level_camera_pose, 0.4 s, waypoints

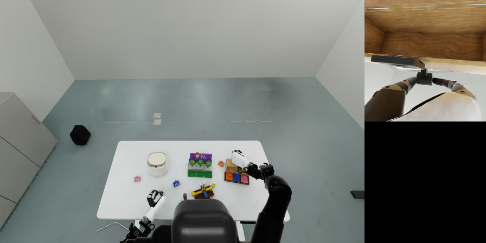R 364 1064 645, 33 73 61, -93 15 32, 23, tips -25 134 201, -32 176 214, -39 127 163, -60 130 156, -81 134 150. L -194 1027 409, -37 23 90, 93 11 36, 0, tips 29 123 188, 30 160 196, 37 127 148, 58 132 141, 79 136 135. Camera 1126, -2 73 68, 100 3 0
R591766411533573561407515532023t500500500i500500500m500500500r500500500l500500500 L451757352463523590593511536000t500500500i500500500m500500500r500500500l500500500

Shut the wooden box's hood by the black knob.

R588756397529585545406518528014 L452757352
